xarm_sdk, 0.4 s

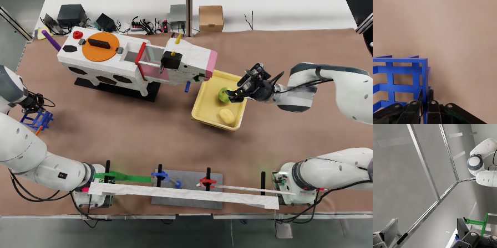R 251 -142 516, -18 77 61, -31 55 -78, 84. L 371 851 89, -1 3 -100, 90 -43 -3, 4. Camera -85 10 1040, 35 2 -94, 0 -100 -2
right.set_servo_cartesian([251.0, -142.3, 516.1, -51.7, 7.9, 19.6])
right.set_gripper_position(850)
left.set_servo_cartesian([370.7, 850.7, 88.7, -178.5, -1.5, 64.3])
left.set_gripper_position(43)

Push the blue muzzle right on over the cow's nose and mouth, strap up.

right.set_servo_cartesian([252.8, -141.2, 514.0, -51.7, 8.1, 19.6])
left.set_servo_cartesian([366.1, 788.1, 168.5, -182.1, 0.4, 49.8])
left.set_gripper_position(3)
